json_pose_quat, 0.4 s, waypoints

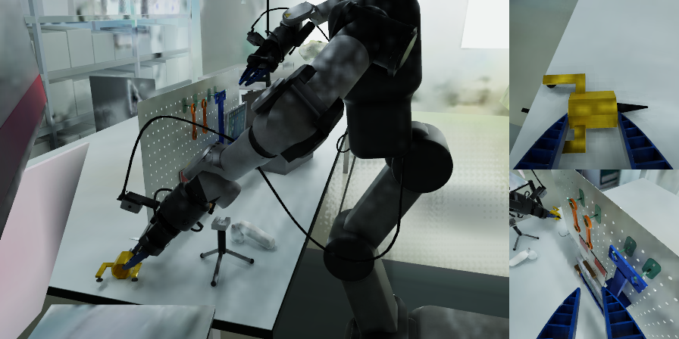R 395 -193 355, 41 71 -57, 87 -50 1, 24. L 477 420 37, 67 19 -71, 28 -96 0, 53. Camera -49 1175 575, 27 -90 -34, -96 -29 0
{"right": {"position": [0.395, -0.193, 0.355], "rotation": [0.230, -0.767, -0.445, -0.402], "gripper": 0.024}, "left": {"position": [0.477, 0.420, 0.037], "rotation": [0.051, -0.916, -0.132, -0.375], "gripper": 0.053}}

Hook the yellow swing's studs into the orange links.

{"left": {"position": [0.471, 0.408, 0.074], "rotation": [0.052, -0.917, -0.090, -0.385], "gripper": 0.013}}
